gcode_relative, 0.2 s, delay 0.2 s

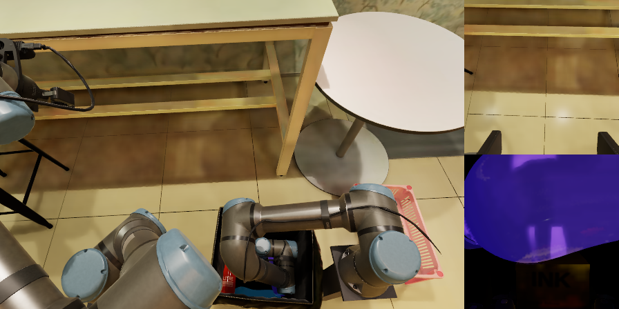R 167 -122 28, 1 -6 -100, -98 21 -2, 55. L 371 453 1035, 46 2 -89, 3 -100 0, 87. Camera -123 15 1548, 53 -1 -85, -5 -100 -2

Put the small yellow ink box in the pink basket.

T1 G91 G1 X0.6 Y3.5 Z48.2 A-0.2 B-0.2 C-0.1 S15.6
T2 G91 G1 X0.0 Y0.0 Z0.0 A0.0 B0.0 C0.0 S87.4
